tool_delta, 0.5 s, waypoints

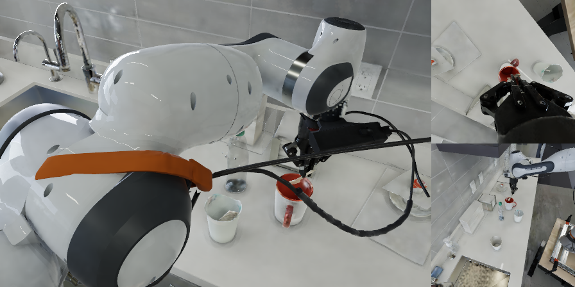R 207 574 556, -1 100 -1, -97 -2 -26, 10. Camera 950, 0 66 75, 100 0 0

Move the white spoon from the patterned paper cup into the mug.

R491494575502499500491
